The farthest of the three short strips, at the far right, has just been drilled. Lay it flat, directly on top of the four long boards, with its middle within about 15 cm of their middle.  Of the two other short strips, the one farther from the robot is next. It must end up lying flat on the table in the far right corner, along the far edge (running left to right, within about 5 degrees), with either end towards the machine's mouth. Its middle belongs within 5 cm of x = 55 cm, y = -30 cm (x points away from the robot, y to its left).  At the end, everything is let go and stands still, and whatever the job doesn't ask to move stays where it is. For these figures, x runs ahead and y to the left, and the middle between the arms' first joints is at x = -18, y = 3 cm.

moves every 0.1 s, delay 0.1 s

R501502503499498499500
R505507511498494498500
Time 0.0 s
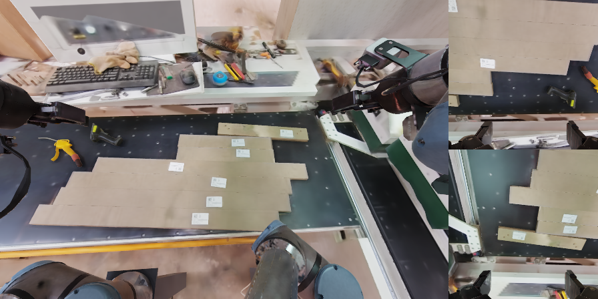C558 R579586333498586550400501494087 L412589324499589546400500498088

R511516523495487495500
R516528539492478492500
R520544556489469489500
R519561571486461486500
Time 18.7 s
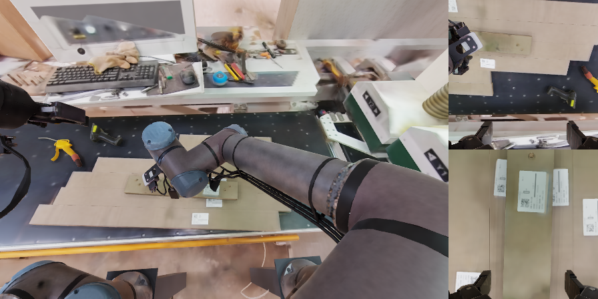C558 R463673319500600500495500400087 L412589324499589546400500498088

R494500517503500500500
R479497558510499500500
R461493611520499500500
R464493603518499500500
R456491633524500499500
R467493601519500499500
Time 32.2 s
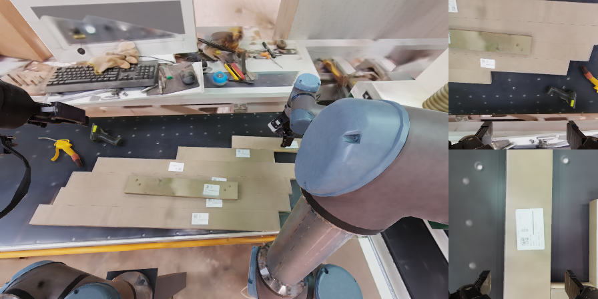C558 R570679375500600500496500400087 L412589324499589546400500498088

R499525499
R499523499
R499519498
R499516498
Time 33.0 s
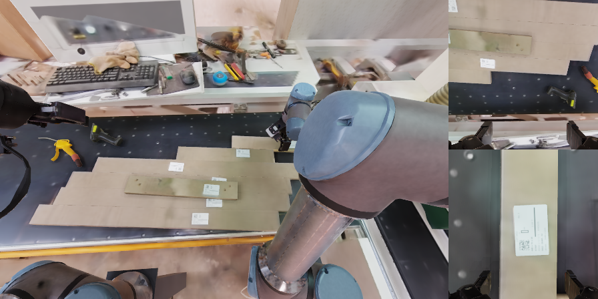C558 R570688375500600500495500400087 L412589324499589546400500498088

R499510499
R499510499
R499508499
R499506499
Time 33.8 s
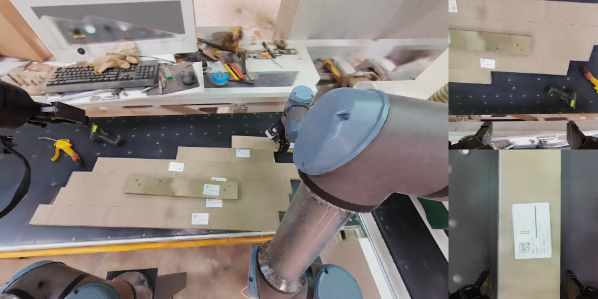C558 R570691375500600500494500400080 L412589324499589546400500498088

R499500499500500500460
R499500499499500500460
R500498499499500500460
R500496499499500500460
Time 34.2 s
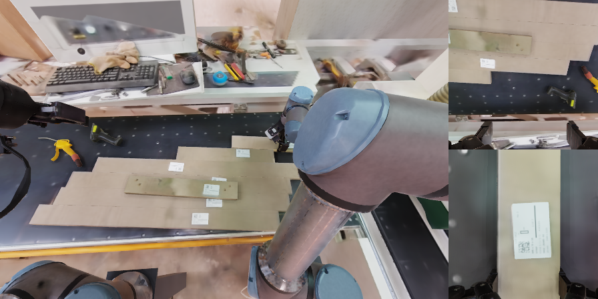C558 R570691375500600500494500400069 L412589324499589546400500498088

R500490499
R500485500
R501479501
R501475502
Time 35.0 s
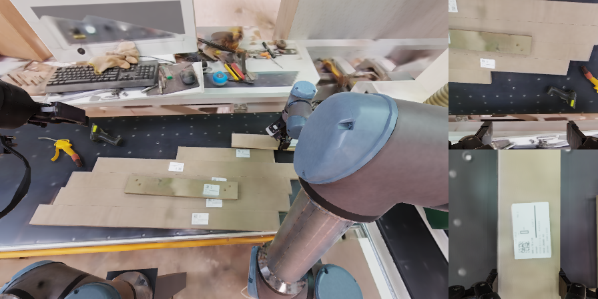C558 R570685374500600499494499400069 L412589324499589546400500498088

R501493502
R501495502
R501495502
R501496502
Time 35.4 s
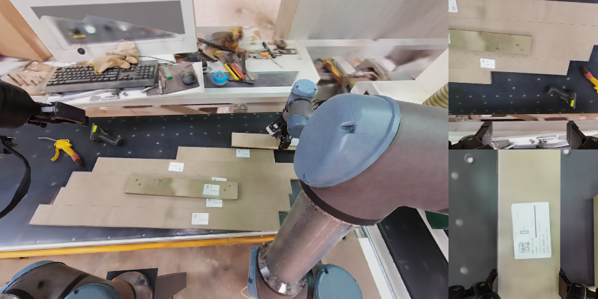C558 R570684374500600499494499400069 L412589324499589546400500498088

R501497501
hold
hold
hold
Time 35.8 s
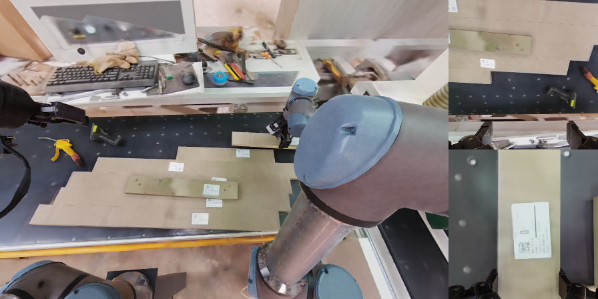C558 R570683375500600500494500400069 L412589324499589546400500498088

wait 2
R500501508500499500490
R501500529500497500490
R501500557500495500490
R499501583500492500490
R497503599500491500490
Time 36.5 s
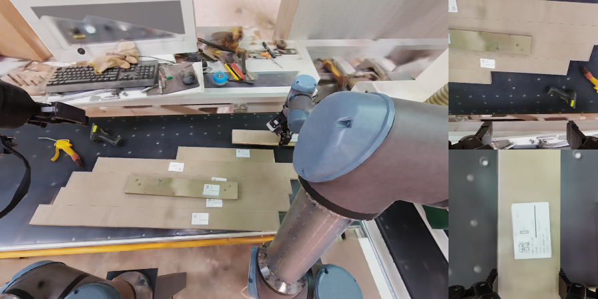C558 R571682381500600500496500400069 L412589324499589546400500498088

R495505599500491500490
R495506582500492500490
R495506556500495500490
R496505533500497500490
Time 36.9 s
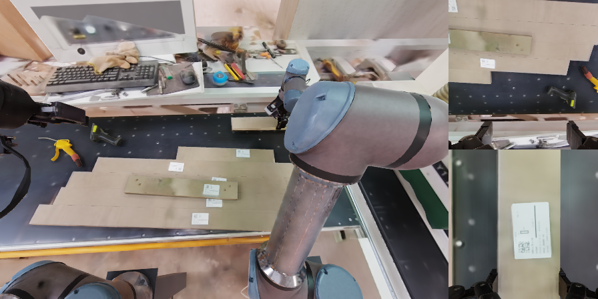C558 R570683403500600500503500400069 L412589324499589546400500498088

R497503517
R498502508
R499502503
R499502501
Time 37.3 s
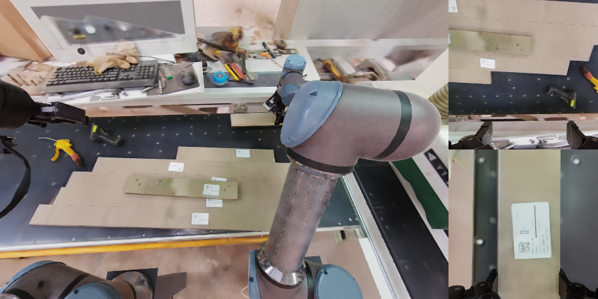C558 R570684409500600500505500400069 L412589324499589546400500498088

hold
hold
hold
hold
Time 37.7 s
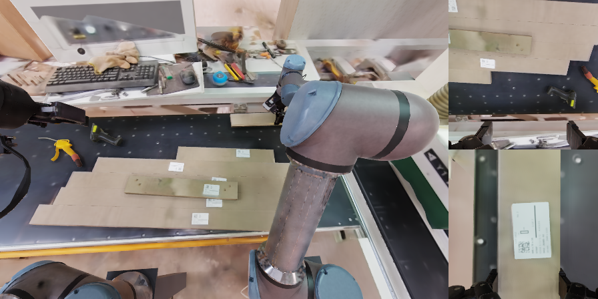C558 R569684410500600500505500400069 L412589324499589546400500498088

hold
R500502500
R500504501
R500506501
R500508502
R500508502
R500508502
R500507502
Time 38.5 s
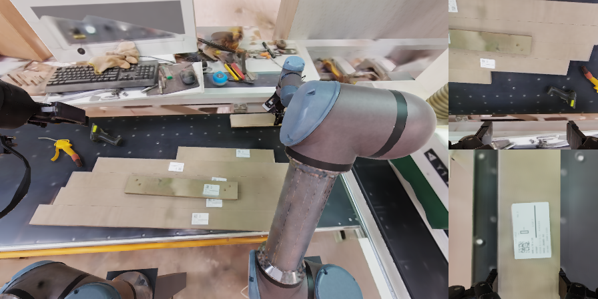C558 R569686410500600500505500400069 L412589324499589546400500498088

R500506502
R500506502
R500505502
R500504502
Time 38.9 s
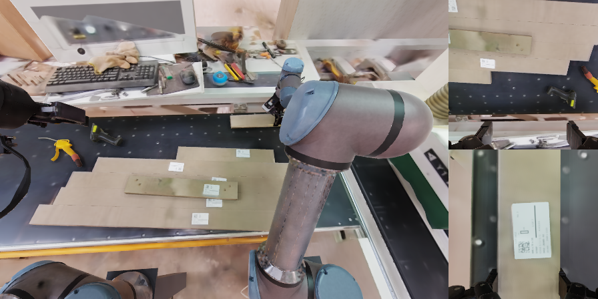C558 R569688410500600500505500400069 L412589324499589546400500498088

R500503501
R500503501
R500503501
R500503501
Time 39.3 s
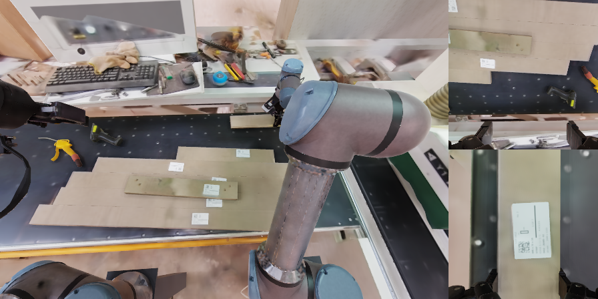C558 R569688411500600500505500400069 L412589324499589546400500498088

R500504501
R500504500
R500504500
R500504500
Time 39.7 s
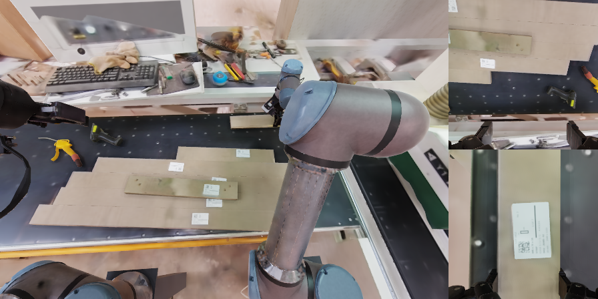C558 R569689411500600500505500400069 L412589324499589546400500498088

R500505500
R500504500
R501503500
hold
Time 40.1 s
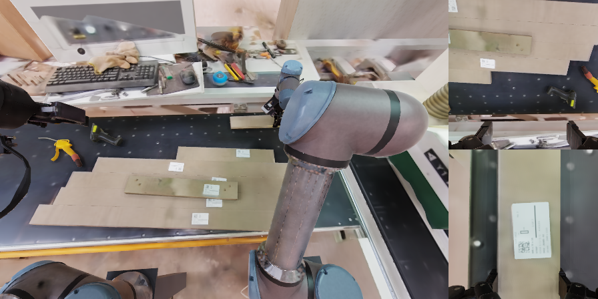C558 R569690411500600500505500400069 L412589324499589546400500498088

hold
hold
hold
R500500500500500500514
R500500500500500500513
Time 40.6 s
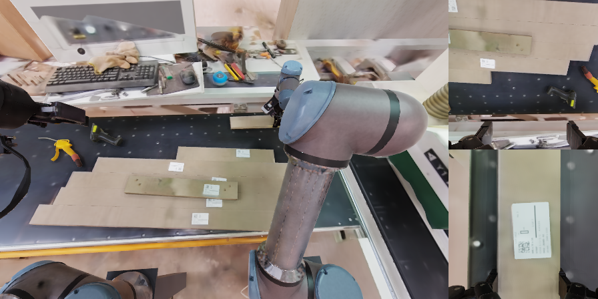C558 R569690411500600500505500400069 L412589324499589546400500498088

R500500500500500500513
R500500500500500500513
R500491499500500500511
R500482499
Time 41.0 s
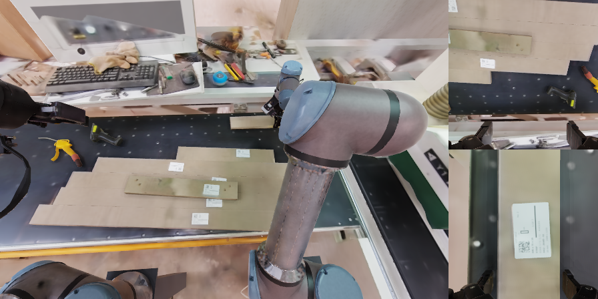C558 R569690411500600500505500400082 L412589324499589546400500498088

R501470494
R501460489
R502450479
R502443470
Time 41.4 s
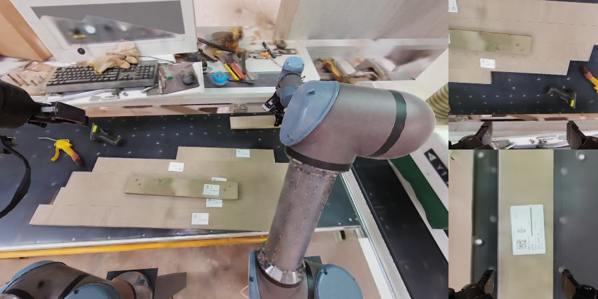C558 R569685410500600500505500400081 L412589324499589546400500498088

R502442465
R502441463
R502446465500500500505
R502451468500500500505
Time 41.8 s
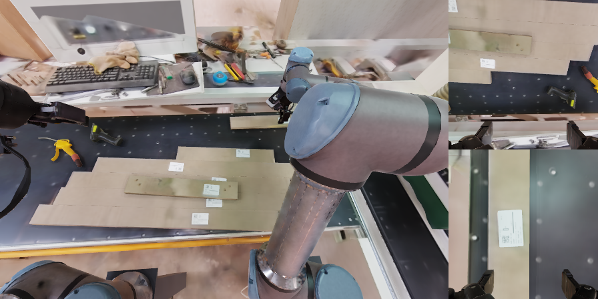C558 R570671402500600500505500400081 L412589324499589546400500498088

R502459473500500500506
R501466477500500500506
R501476484
R500484489
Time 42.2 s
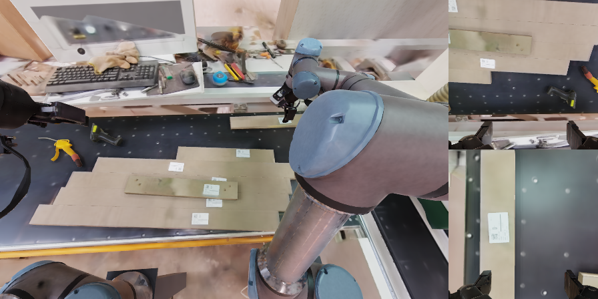C558 R570661395500600500505500400086 L412589324499589546400500498088

R500491494
R500495496
R500497498
R500498499
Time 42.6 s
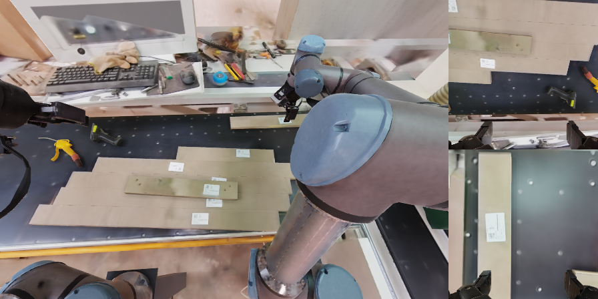C558 R570658394500600500505500400087 L412589324499589546400500498088

hold
hold
hold
hold
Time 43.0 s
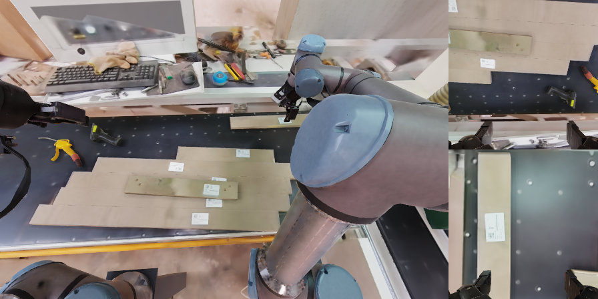C558 R570658393500600500505500400087 L412589324499589546400500498088

hold
hold
hold
hold
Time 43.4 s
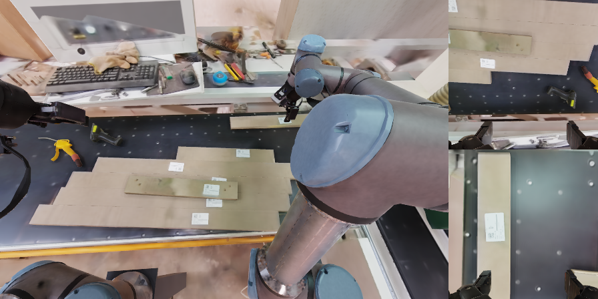C558 R570658393500600500505500400087 L412589324499589546400500498088

hold
hold
hold
hold
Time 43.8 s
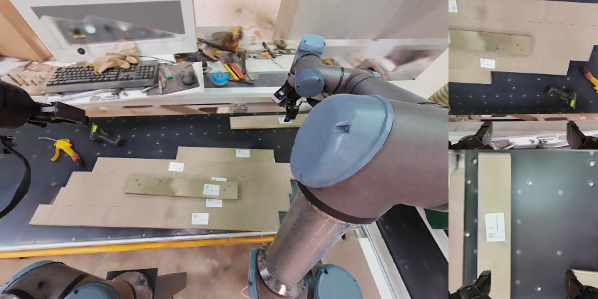C558 R570658393500600500505500400087 L412589324499589546400500498088

hold
hold
hold
hold
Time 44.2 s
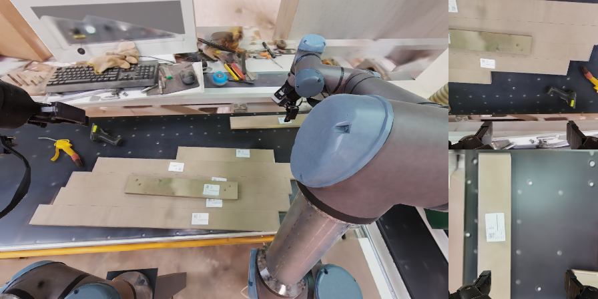C558 R570658393500600500505500400087 L412589324499589546400500498088

done
